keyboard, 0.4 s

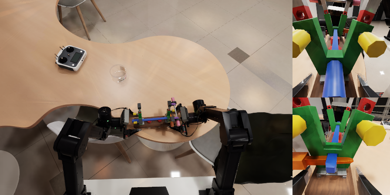R 115 829 309, -99 7 -9, -9 0 100, 69. L -39 830 296, 99 11 3, 3 -1 -100, 69. Camera 877, -1 88 48, 100 1 0

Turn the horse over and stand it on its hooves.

R> x28 L> f1 s1 x29
